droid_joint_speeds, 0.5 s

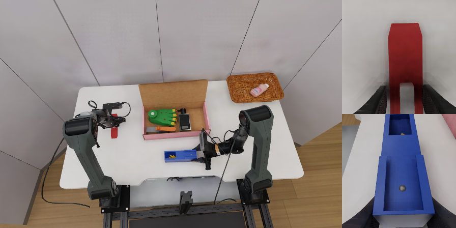R joints 13 122 -21 -70 -56 -8, 172 -79 29, 1 83 -56, 100 -1 0, 45. L joints 7 117 -55 0 18 1, 377 346 16, 26 2 -96, 9 -100 0, 38. Camera -147 23 1051, 48 0 -88, -4 -100 -2

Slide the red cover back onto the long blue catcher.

[0.00, 0.00, 0.00, 0.00, 0.00, 0.00, 1.00, 0.00, 0.00, 0.00, 0.03, 0.00, -0.04, 1.00]
